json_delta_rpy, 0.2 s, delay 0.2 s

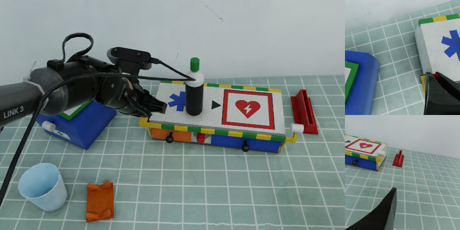R 170 -309 154, 95 -7 -30, -2 -99 17, 100. L 439 107 107, 53 -20 -82, -36 -93 0, 7. Camera 10 22 557, 66 3 -75, 0 -100 -4

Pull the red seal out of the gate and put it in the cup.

{"left": {"position": {"x": -13.1, "y": 24.7, "z": 4.9}, "rotation": {"roll": 3.8, "pitch": 0.9, "yaw": -1.9}, "grip": 0.00}}
